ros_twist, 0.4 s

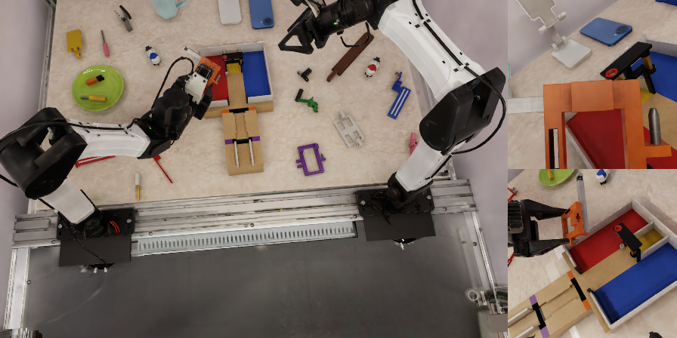R 352 -127 253, 13 76 -63, 82 -44 -36, 66. L 343 96 107, 87 -37 -34, -48 -81 -35, 54. Camera -143 -11 912, 28 -2 -96, -8 -100 0

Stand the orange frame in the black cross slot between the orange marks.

right_twist: {linear: {x: -0.017, y: 0.055, z: -0.008}, angular: {x: 0.03, y: 0.15, z: 0.15}}
right_gripper: {position: 0.065}
left_twist: {linear: {x: -0.030, y: -0.079, z: 0.030}, angular: {x: -0.10, y: -0.16, z: -0.11}}
left_gripper: {position: 0.042}
